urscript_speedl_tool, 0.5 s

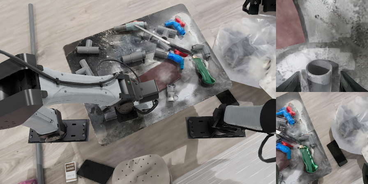R 340 408 370, 1 88 47, 100 -1 0, 98. L -34 711 155, -1 100 0, 28 0 -96, 48. Camera 731, 2 95 31, 100 -2 0

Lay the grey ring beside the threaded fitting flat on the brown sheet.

speedl(in_tool([0.000, 0.000, 0.000, 0.00, 0.00, 0.00]), a=5) # right
rq_move(0) # right
speedl(in_tool([0.001, 0.003, 0.000, 0.00, 0.00, 0.00]), a=5) # left
rq_move(130) # left
